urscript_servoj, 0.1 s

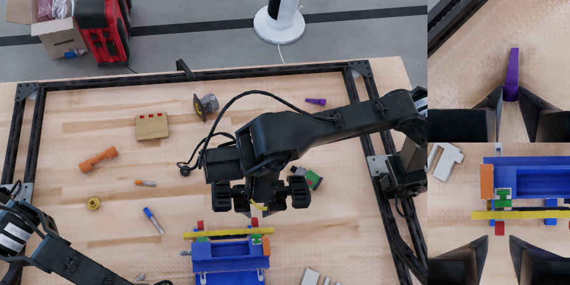R joints 5 107 96 -76 -15 97, -76 -104 163, -26 2 -97, 3 100 1, 24. L joints -33 134 102 -62 15 100, -268 122 15, -18 19 -97, 68 73 2, 16. Camera -271 -10 904, 44 -3 -90, -8 -100 -1
servoj([0.0798, 1.8746, 1.6695, -1.3248, -0.2606, 1.6886]) # right
rq_move(179) # right
servoj([-0.5771, 2.3403, 1.7857, -1.0807, 0.2597, 1.7501]) # left
rq_move(203) # left

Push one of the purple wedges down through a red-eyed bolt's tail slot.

servoj([-0.5771, 2.3382, 1.7820, -1.0785, 0.2597, 1.7501]) # left
rq_move(255) # left
